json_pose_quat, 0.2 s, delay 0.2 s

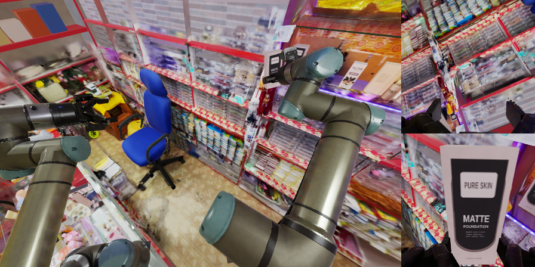R 539 -431 624, 81 -10 -57, 0 -98 18, 61. L 413 253 623, 56 -73 -38, 82 44 36, 87. Camera -75 -50 980, 67 -4 -74, -10 -99 -3
{"right": {"position": [0.539, -0.431, 0.624], "rotation": [0.080, 0.885, 0.043, 0.456], "gripper": 0.061}, "left": {"position": [0.413, 0.253, 0.623], "rotation": [0.537, 0.510, 0.657, -0.141], "gripper": 0.087}}

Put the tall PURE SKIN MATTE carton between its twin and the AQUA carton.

{"right": {"position": [0.455, -0.536, 0.655], "rotation": [0.158, 0.831, -0.192, 0.497]}}
